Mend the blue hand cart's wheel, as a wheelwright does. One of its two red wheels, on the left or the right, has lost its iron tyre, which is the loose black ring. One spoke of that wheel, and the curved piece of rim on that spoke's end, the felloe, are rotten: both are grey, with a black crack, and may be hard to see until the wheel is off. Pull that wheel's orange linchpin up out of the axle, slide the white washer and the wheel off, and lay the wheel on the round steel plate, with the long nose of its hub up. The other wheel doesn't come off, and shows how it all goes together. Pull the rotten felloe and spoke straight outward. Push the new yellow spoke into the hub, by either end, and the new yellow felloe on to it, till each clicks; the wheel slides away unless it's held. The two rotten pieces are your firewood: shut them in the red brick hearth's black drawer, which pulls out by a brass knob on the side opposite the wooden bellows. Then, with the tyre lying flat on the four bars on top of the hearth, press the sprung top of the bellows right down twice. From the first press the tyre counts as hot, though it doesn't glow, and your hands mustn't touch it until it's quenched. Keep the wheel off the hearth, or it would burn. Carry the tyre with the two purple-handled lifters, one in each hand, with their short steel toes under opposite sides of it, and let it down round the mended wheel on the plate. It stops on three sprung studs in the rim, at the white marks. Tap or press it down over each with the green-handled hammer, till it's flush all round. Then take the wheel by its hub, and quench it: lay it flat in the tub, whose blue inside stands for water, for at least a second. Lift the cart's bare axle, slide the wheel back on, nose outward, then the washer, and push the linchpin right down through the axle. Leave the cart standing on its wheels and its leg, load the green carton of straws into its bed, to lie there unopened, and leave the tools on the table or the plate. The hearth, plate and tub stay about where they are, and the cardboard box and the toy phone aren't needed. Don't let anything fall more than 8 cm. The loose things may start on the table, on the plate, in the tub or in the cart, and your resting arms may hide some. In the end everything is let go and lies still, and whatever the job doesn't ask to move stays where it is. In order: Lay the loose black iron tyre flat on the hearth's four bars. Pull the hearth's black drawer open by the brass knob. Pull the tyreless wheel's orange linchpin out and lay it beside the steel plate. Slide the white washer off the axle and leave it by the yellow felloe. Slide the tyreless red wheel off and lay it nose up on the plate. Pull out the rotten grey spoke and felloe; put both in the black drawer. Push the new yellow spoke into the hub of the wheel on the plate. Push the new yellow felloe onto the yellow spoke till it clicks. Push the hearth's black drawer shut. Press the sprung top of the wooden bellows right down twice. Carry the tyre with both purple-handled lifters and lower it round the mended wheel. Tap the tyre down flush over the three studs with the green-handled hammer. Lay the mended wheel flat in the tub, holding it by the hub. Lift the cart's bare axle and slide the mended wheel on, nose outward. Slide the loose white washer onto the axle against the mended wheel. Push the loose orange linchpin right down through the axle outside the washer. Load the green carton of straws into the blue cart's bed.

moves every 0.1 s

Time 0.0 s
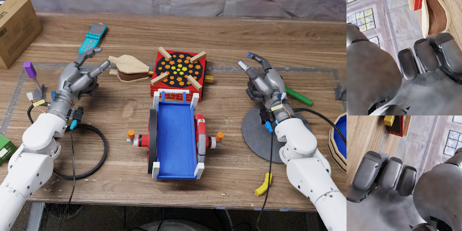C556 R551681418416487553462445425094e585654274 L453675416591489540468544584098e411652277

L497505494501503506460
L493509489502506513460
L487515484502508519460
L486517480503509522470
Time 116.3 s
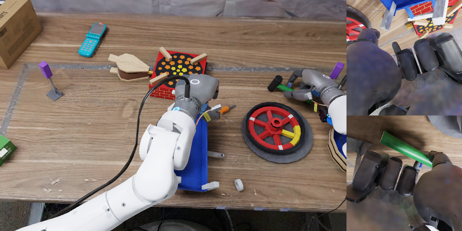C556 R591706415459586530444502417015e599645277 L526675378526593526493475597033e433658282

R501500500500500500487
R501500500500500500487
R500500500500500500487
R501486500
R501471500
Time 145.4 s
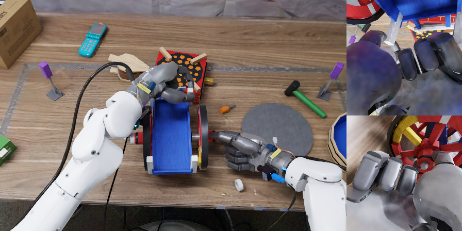C556 R526691363402498518494409458028e563663241 L513674388566575508486502599013e425659274

R490498499
R489498499
R489498499
R489498499
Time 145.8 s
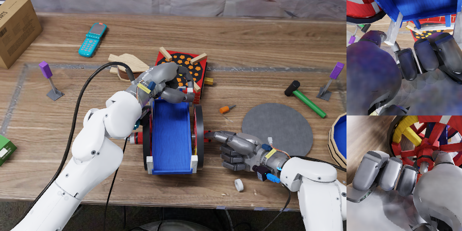C556 R523691363402499518494409458028e562663241 L513674388566575508486502599013e425659274

R490498499
R492498499
R494498499
R496497499
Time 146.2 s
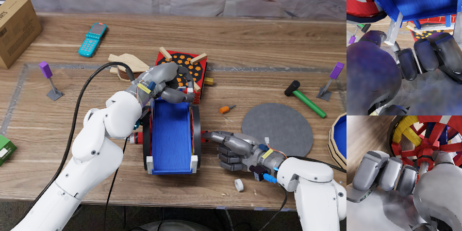C556 R522691363402498518494409459028e561663240 L513674388566575507486502599013e425659274

R496497499
R497497499
R497497499
R497497499
R497497500
R497497500
R497498500501500501520
R497498500501500501520
R497498500501500501516
R499501499
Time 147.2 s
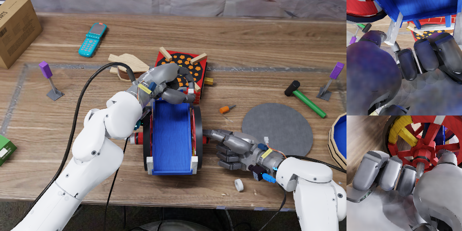C556 R521690364402497518495410457043e560663240 L513674388566575507487503599013e425659274

R499502498 L498499501
R499502498 L498499501
R499502498 L499499501
R513496497 L500502502500499501490
R527491495499499499500 L501504502500499502490
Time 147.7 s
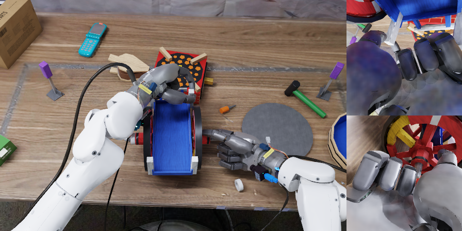C556 R523688363401497517496410457044e563662241 L514674387566575506487503599013e425659274

R540494503505493493500 L500503502
R543496511510487488500 L494503505
R542501515512485486500 L492503505
R538504515512485485500 L493503504
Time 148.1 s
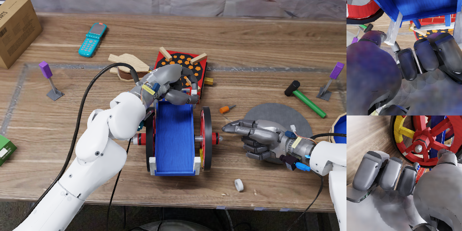C556 R538686365401511499492418444044e578660247 L515674387566575506488502599013e426659275

R533506510512484485500 L493503504
R528505506512484485500 L494503504
R521506499512484485500e535482515 L494503504
R517506494512484486500e534481510 L495503503
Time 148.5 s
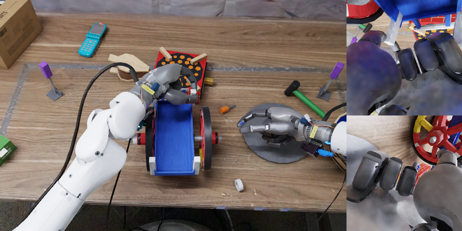C556 R547687367408533481491432427044e592654255 L515674388565575507487502599013e426659275

R515508489511483485500 L495503503
R513508488511483485500 L495503503
R512506488512483485500 L496503502
R513506488512484486500e524480505 L496503502
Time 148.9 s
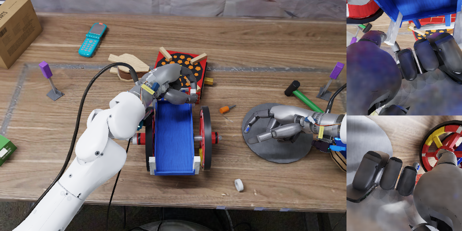C556 R552688362423556468498448415044e601648257 L515674388565575507487502599013e426659275

R511506487511484486500e525478503 L496503502
R510509484511483485500 L496503502
R503512480512483485500 L496503502
R498512477512484486500 L496503502
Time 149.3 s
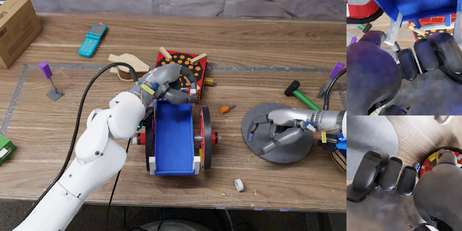C556 R554691356446576464509463408044e608642257 L515674388565575507487502599013e426659275

R491515471511484487500e512488487 L496503502
R488517469510485487500e511489485 L496503502
R488516470508487489500 L497503501
R488513474506489491500 L497503501
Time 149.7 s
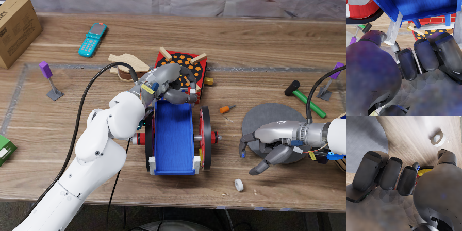C556 R549696346467589467522474406044e611639252 L514674388565575507487502599013e426659275

R492511481504492493500 L497503501
R494508485503494495500 L497503501
R498505492502497498500 L497503501
R500503496 L497502501
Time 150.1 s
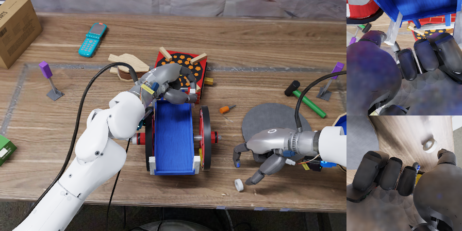C556 R546698342474591469528477407044e611638249 L514674388565575507487502599013e426659275

R502503499 L497502501
R503502500 L497502501
R503502500 L498502501
R503502500 L498502501
R503502500 L498503501
R503502500 L498502501
R502501500 L498502500
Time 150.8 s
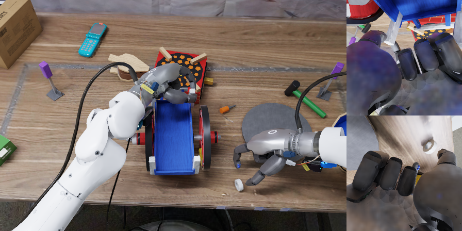C556 R547698341474592469528477407044e611638249 L514674388565575507486502599013e426659275

L498502500
L498502500
L498502500
R500509497 L498502500
R498517494499501499500 L498502500
R495520490 L498502500
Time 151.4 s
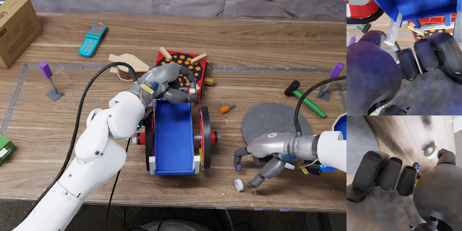C556 R547702341475592470527476407044e611639248 L514674388565575508486502599013e426659275

R493519490 L498502500
R494516493 L498502500
R494512494 L498502500
R496506496 L498502500
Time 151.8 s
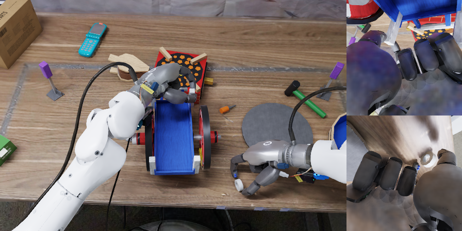C556 R546707339475592469526476407044e609640247 L514674388565576508486502599013e425659275

R497503497 L499502500
R498501498 L499502500
R498501499 L499502500
R498501499 L499502500
R498501499 L499502500
R498500499 L499502500
R498500499 L499502500
L499502500
L499502500
L499502500
L499502500
R499500500500501500460 L499502500
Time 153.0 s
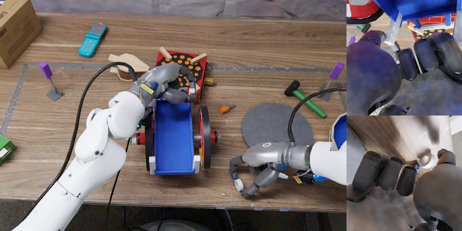C556 R545708338475592469526475407036e609640247 L514674388565576508486502599013e425659275

R499500500500501500460 L499502500
R500500500500500500475 L499502500
R501500501500500500475 L499502500
R501500501500500500475 L499502500
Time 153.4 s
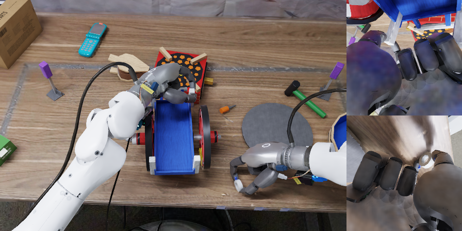C556 R545708338474591469526475407027e609640246 L514674388565576508486502599013e425659275

R501486504501501500490 L499502500
R500472507502503500490 L499502500
R498467527508510501490 L499502500
R495471543513515502490 L499502500
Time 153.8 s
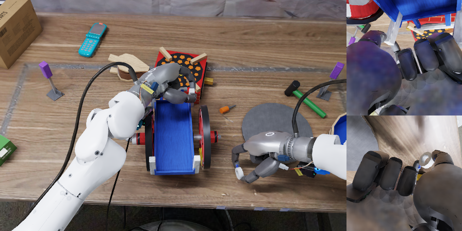C556 R544699345471593478518482403027e608641245 L514674388565576508486502599013e425659275

R492473546514517503490 L499502500
R491474544513516503490 L499502500
R488481534510513502490 L499502500
R484487526508509502490 L499502500
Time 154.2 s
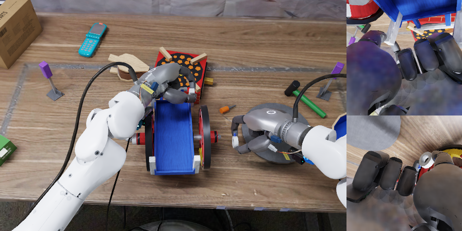C556 R542691361467594500497499400027e602647243 L514674388565576508486502599013e425659275

R481496513504504502490 L499502500
R483502504 L499502500
R490502501 L499502500
R496499501 L499502500
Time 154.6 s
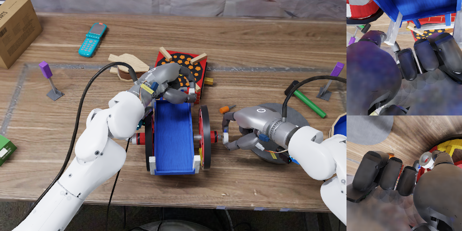C556 R537691363466594503495501400027e599649244 L514674388565576508486502599013e425659275

R500498502 L499502500
R500499502 L499502500
R500499502 L499502500
L499502500
L499502500
L499502500
L499502500
L499502500
L499502500
R498499500500498501490 L499502500
R496498501500497501490 L499502500
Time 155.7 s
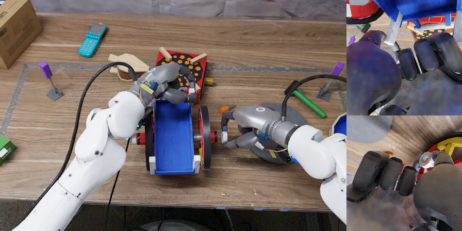C556 R536690364465594503496501400027e599650244 L514674388565576508486502599013e425659275

R495498501 L499502500
R494499500 L499502500
R493500499 L499502500
R492500499 L499502500
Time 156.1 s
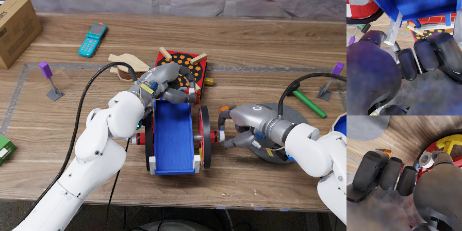C556 R534690364465594502497501400027e598650246 L514674388565576508486502599013e425659275

R492499499 L499502500
R492499499 L500502499
R492499499 L500502499
R491500499 L500502499
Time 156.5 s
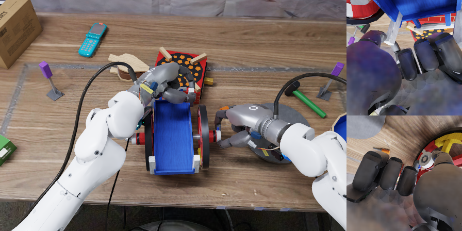C556 R531690364465594502497501400027e597651246 L514674389565576508486502599013e425659275

R491499498 L500502499
R491499498 L501502499
R491499498 L501502499
R489499498 L501502499
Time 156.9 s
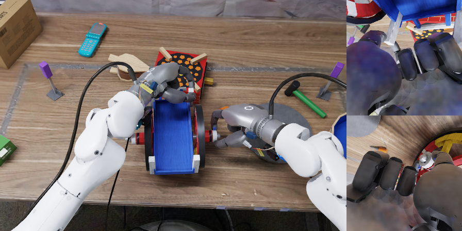C556 R529690364465594503497501400027e596652247 L513674389565576508486502599013e425659275

R489499498 L501502498
R491500498 L501502498
R495500498 L501502498
R497499498 L501502498
